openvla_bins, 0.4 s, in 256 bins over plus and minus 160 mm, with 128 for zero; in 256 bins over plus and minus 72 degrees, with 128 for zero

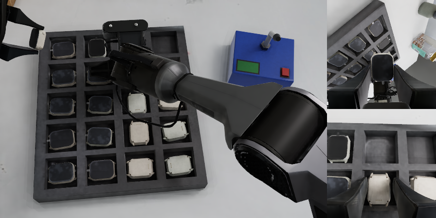R -65 -85 786, -9 -10 99, 99 -7 9, 41. L -237 -128 669, 55 3 83, 28 -95 -15, 37. Camera 724, 5 -41 -91

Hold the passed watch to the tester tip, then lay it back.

133 115 99 127 128 129 102 128 128 128 128 128 128 68
